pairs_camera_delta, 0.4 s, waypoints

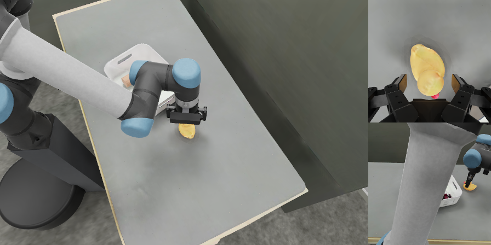R 9 -5 905, 0 45 89, -100 -8 4, 72. Camera 858, 0 -45 -89

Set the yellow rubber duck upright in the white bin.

position x=+0 y=-1 z=-2 grip=-40
